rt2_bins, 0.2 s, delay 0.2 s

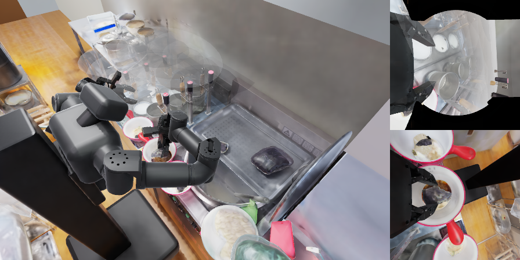R 269 18 80, -26 9 -96, 31 95 0, 63. L 373 429 144, 75 -32 -57, -40 -92 -1, 108. Camera -37 -647 1078, 42 51 -76, 77 -64 0

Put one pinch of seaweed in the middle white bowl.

0 127 128 122 127 128 127 72 128 128 128 128 128 128 0
